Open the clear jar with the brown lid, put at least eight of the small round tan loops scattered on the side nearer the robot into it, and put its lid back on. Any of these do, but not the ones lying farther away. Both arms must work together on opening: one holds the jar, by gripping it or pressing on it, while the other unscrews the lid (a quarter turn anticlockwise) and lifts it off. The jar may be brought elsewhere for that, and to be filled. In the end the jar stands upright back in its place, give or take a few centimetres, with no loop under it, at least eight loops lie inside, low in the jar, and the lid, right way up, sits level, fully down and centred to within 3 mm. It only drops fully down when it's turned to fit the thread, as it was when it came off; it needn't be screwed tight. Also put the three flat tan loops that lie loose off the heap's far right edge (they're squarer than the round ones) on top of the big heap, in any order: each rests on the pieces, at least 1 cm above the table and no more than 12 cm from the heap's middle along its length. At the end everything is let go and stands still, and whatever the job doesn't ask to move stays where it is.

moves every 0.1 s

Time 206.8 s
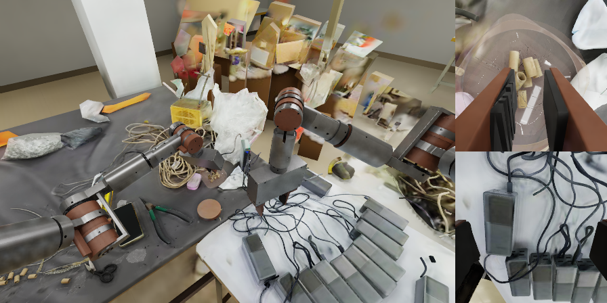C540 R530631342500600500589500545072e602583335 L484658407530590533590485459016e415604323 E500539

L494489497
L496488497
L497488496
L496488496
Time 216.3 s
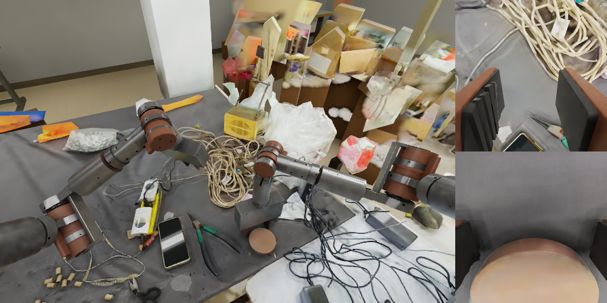C541 R523672347500600500593500536072e598602328 L470628383518590539591500459033e403606323 E500539

R501499498
R501499499
hold
hold
hold
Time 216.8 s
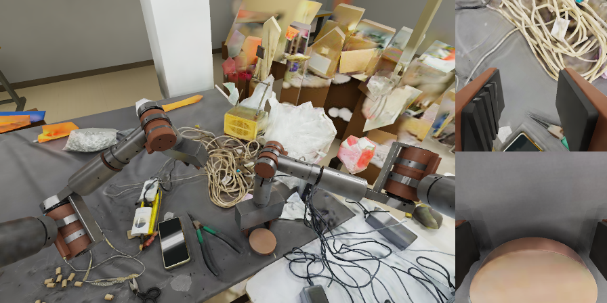C541 R523672347500600500593500536072e598602328 L470628383518590539591500459033e403606323 E500539

R500500499500500500489
R500500499500500500489
hold
hold
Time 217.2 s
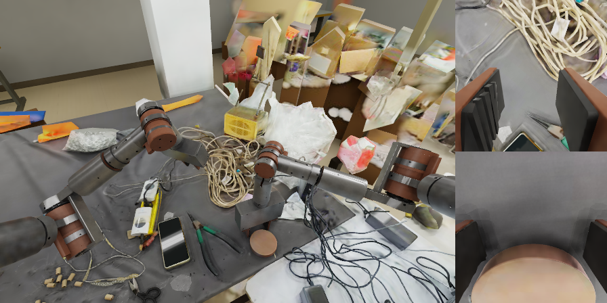C541 R523672346500600500593500536064e598602328 L470628383518590539591500459033e403606323 E500539

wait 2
R500494500
R500488500
R500491501
R500497501
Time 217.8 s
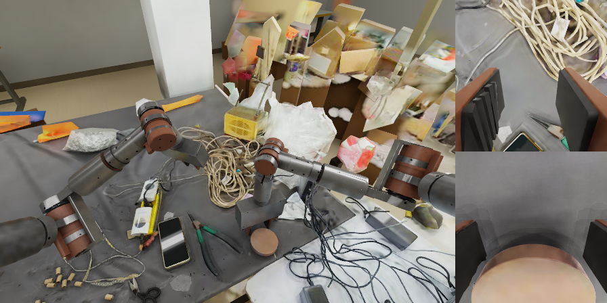C541 R523669346500600500593500536064e598601328 L470628383518590539591500459033e403606323 E500539

hold
hold
hold
R500500500500500500509
R500500499500500500509
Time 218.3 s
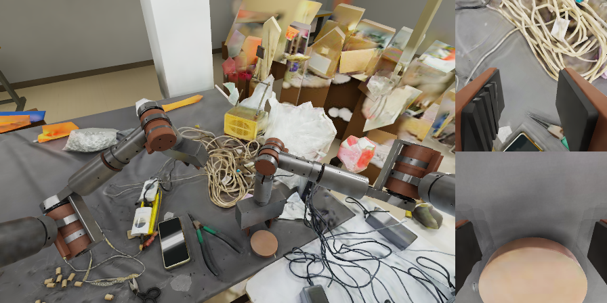C541 R523669346500600500593500536070e598601328 L470628383518590539591500459033e403606323 E500539

hold
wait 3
R500500501
R499500502
R499500502
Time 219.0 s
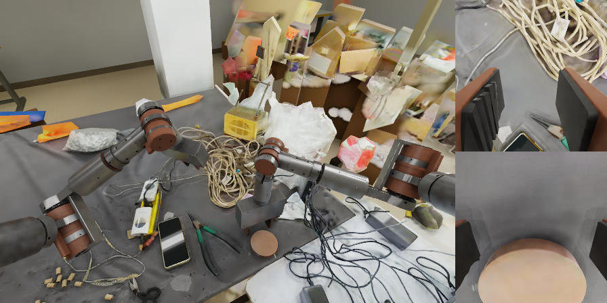C541 R524669346500600500593500536072e598600328 L470628383518590539591500459033e403606323 E500539

R499500503
R499500503
R499500502
hold
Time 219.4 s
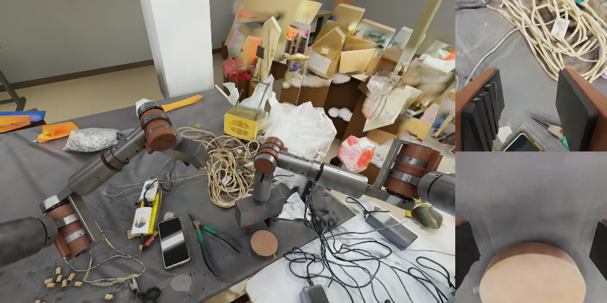C541 R523669347500600500593500536072e598600328 L470628383518590539591500459033e403606323 E500539

hold
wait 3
R498500500500497500500e499499500
R495499500500491500500e496497501
R495499500500491500500e495497501
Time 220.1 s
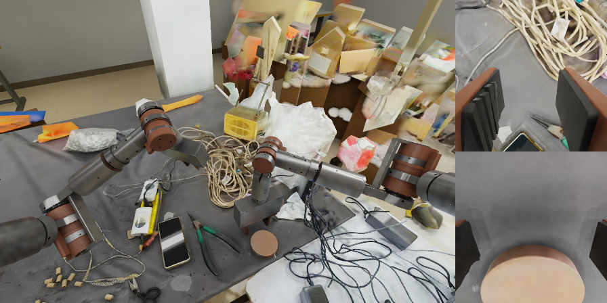C541 R522669348500600500590500544072e597600329 L470628383518590539591500459033e403606323 E500539

R497499500500496500500e498499500
hold
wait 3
R501502499
R502503498
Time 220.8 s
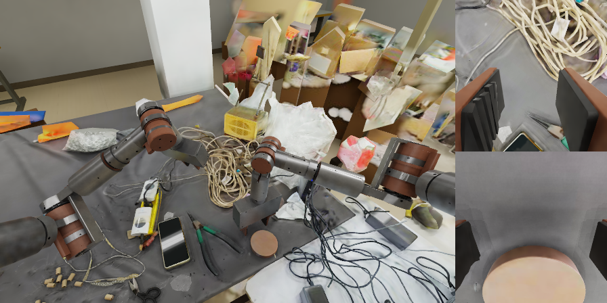C541 R521669347500600500589500546072e596599329 L470628383518590539591500459033e403606323 E500539

R502503498
R501502498
R501502498
R501502498
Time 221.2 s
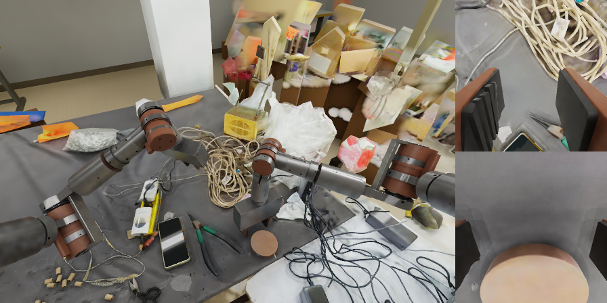C541 R522670346500600500589500546072e597600328 L470628383518590539591500459033e403606323 E500539

R501502498
R501502499
R501502499
R501502499
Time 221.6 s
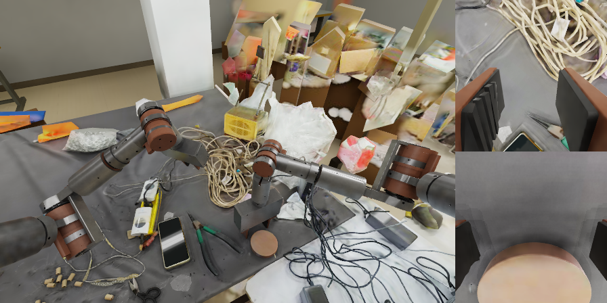C541 R522670346500600500589500546072e597600328 L470628383518590539591500459033e403606323 E500539

R500502499
R500502498
R501502498
R501502499
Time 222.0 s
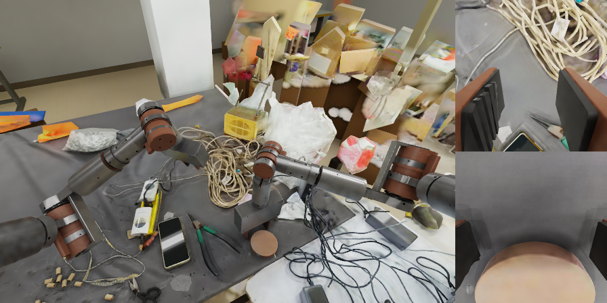C541 R522671345500600499589500546072e597601328 L470628383518590539591500459033e403606323 E500539

R501501499
R501501499
R501502499
hold
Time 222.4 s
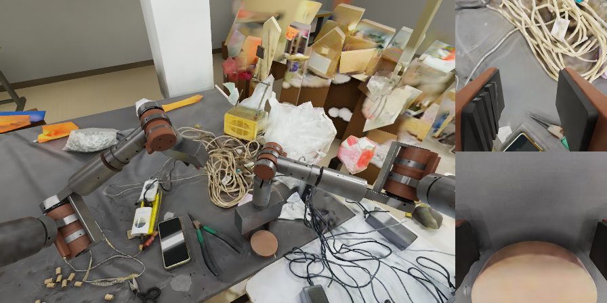C541 R522672345500600499589500546072e598601328 L470628383518590539591500459033e403606323 E500539

hold
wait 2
R501500499
R501500498
R501500498
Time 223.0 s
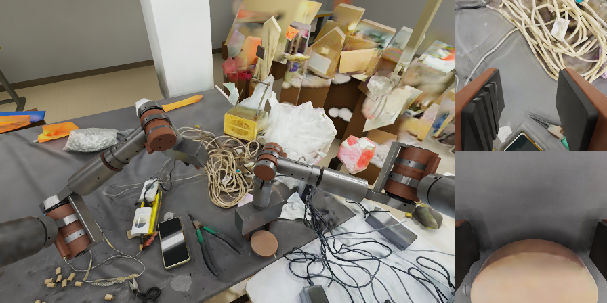C541 R523672344500600500589500546072e598602328 L470628383518590539591500459033e403606323 E500539

R501499498
R501499498
R501500498
hold
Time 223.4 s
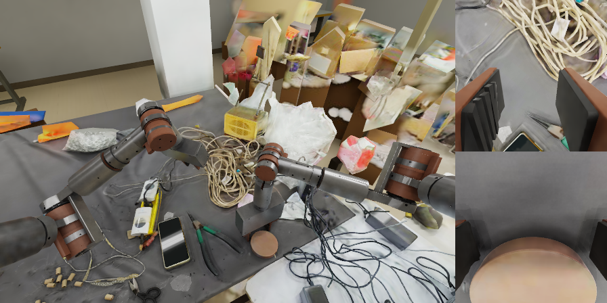C541 R523672344500600500589500546072e599602328 L470628383518590539591500459033e403606323 E500539

hold
hold
hold
R500500500500500500489
R500500500500500500489
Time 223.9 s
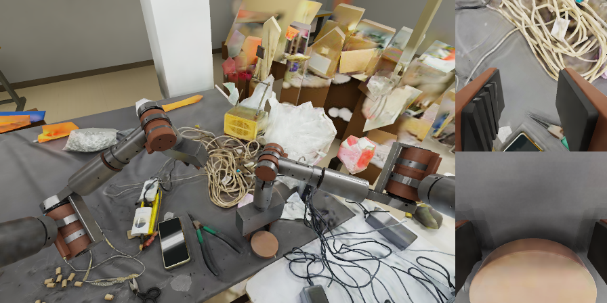C541 R523672344500600500589500546070e599602328 L470628383518590539591500459033e403606323 E500539

R501500500500500500492
R500500500500500500492
R500500500500500500492
R500494500
R500488500
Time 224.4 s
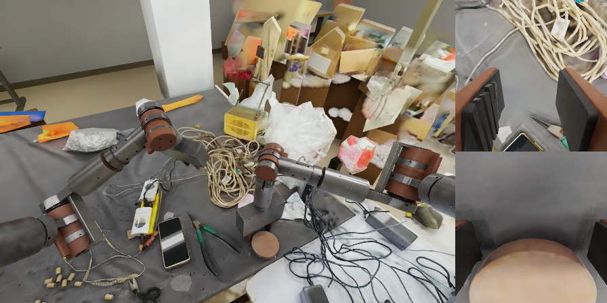C541 R524671343500600500589500546069e599602328 L470628383518590539591500459033e403606323 E500539

R500491500
R500497501
hold
hold
hold
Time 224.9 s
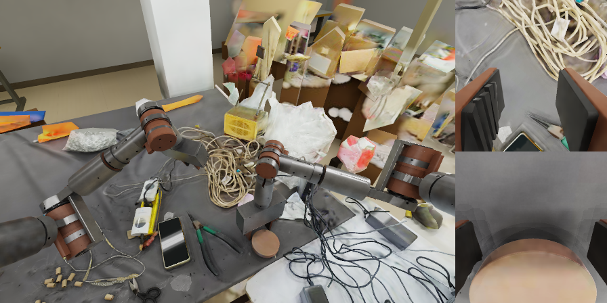C541 R524669343500600500589500546069e599599329 L470628383518590539591500459033e403606323 E500539

R498477504e497489505
R495435509e492467514
R495427509501500501494e492462515
R496463506e496481507
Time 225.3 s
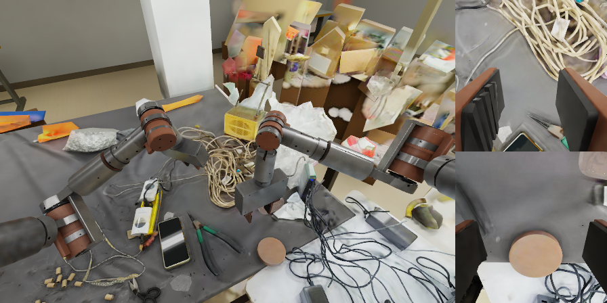C541 R522647346500600500589500546063e597590333 L470628383518590539591500459033e403606323 E500539

R498493502
hold
hold
hold
R500500501500500500510 L500500500500500500467
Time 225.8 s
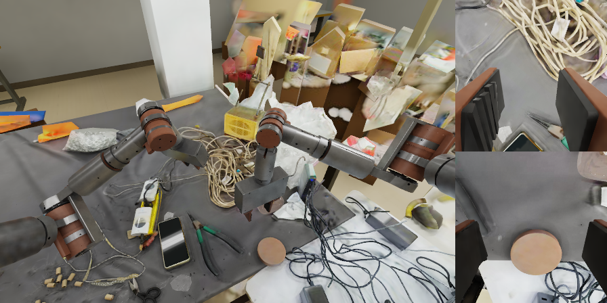C541 R522646346500600500589500546066e597589333 L470628383518590539591500459022e403606323 E500539

R500500500500500500510 L500500500500500500467
L500500500500500500488
hold
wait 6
R504523496e505512496
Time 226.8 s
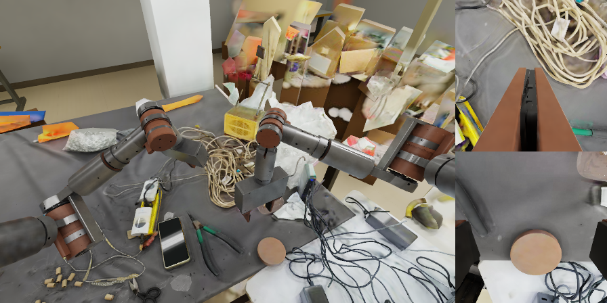C541 R522648346499600500589501546072e597591332 L470628383518590539591500459000e403606323 E500539

R511565485500498499500e515535487
R514572478499496499500e517539484
R508536485e510520491
R502508496
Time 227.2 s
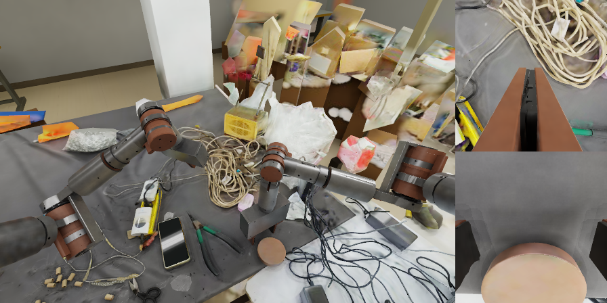C541 R526669340500600499587500549072e602601328 L470628383518590539591500459000e403606323 E500539

hold
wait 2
L502502497499499500500e502501499
L508507487498498498500e504506496
L514512475496496496500e507513491
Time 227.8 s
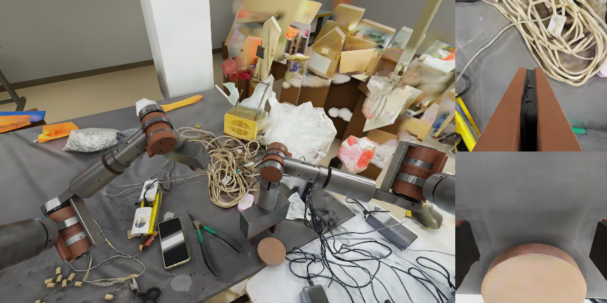C541 R526669340500600499587500549072e602601328 L472630379518591537592497462000e404608322 E500539

L519516464494494496500e511517487
L524518454493493494500e514521483
L526519445492492493500e514525479
L526518439491490492500e516526476
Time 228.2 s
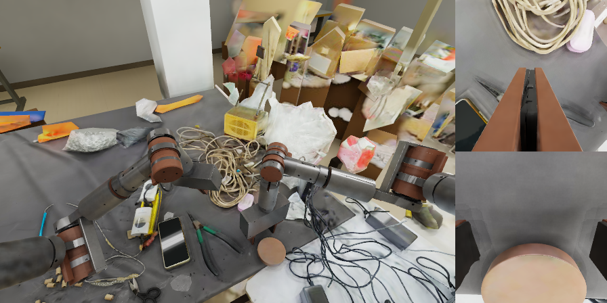C541 R526669340500600499587500549072e602601328 L481637362522592531595486473000e409616316 E500539

L526515436490489491500e517526473
L523512435489489491500e517525471
L520508436488489491500e517523471
L518504439488489492500e516520471
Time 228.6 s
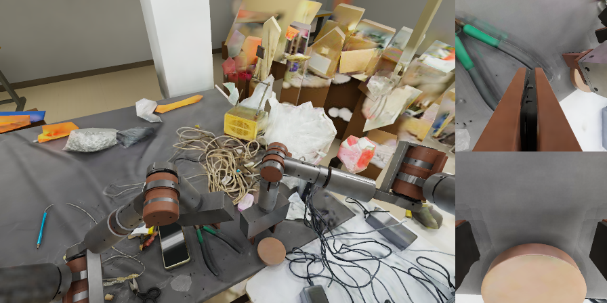C541 R526669340500600499587500549072e602601328 L493642331531593519595469497000e417628303 E500539

L514501445488490492500e515518472
L511498453489491493500e512515475
L508497462491492494500e511511479
L506497472494494496500e507508484
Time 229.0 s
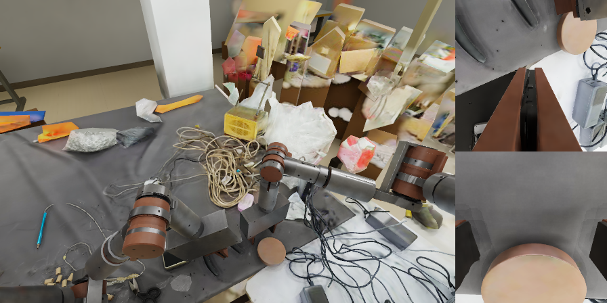C541 R526669340500600499587500549072e602601328 L498641312539592511590460515000e422634293 E500539

L503498484496496498500e505504491
L502499494e501502497
hold
hold
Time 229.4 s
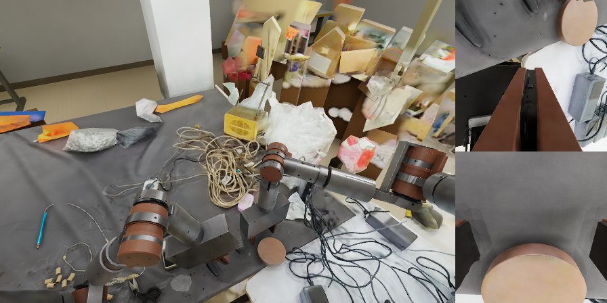C541 R526669340500600499587500549072e602601328 L498640309540591509589459518000e424634291 E500539

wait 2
L505502500e501500500
L519507501499499499500e505498499
L535514501499498498500e511497498
L546520501499498498500e515496496
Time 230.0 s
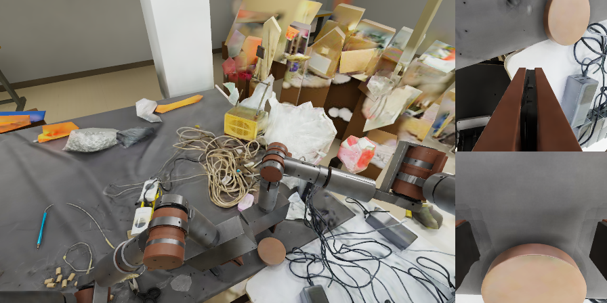C541 R526669340500600499587500549072e602601328 L510645310542590509588457521000e426634290 E500539

L552524501499498498500e518494496
L552527501500497498500e519493495
L548528501501498498500e518494495
L541526501501499499500e516494496
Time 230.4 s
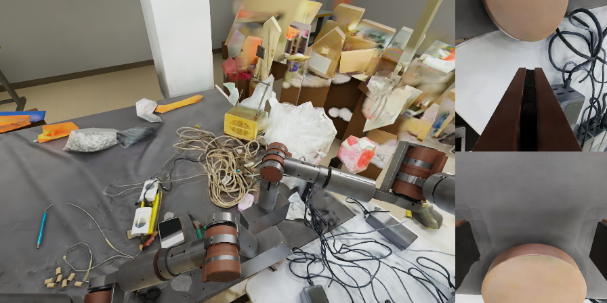C541 R526669340500600499587500549072e602601328 L532657311545589511586454524000e434631289 E500539

L530521500501499499500e513495497
L518511500e507497498
L506505500e503499499
hold
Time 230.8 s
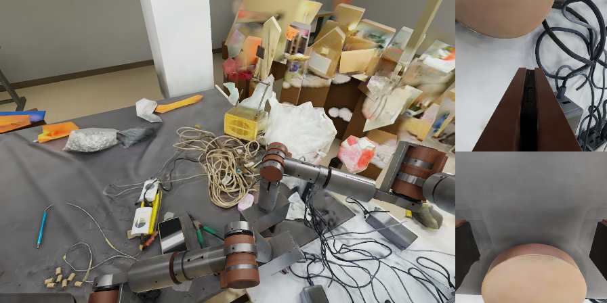C541 R526669340500600499587500549072e602601328 L538661311546588512585453524000e437630289 E500539

hold
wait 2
R501501499 L500503500
R502502499 L499506501
R501503499 L499506501
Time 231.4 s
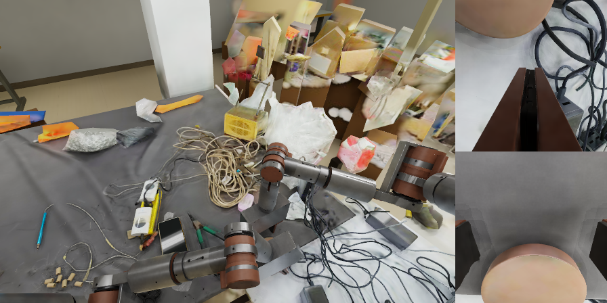C541 R526669340500600500587500549072e602602328 L539662311546588512585453524000e436630288 E500539

R501503499 L499505501
R501502498 L499505501
R501502498 L499505501
R501502499 L499504500
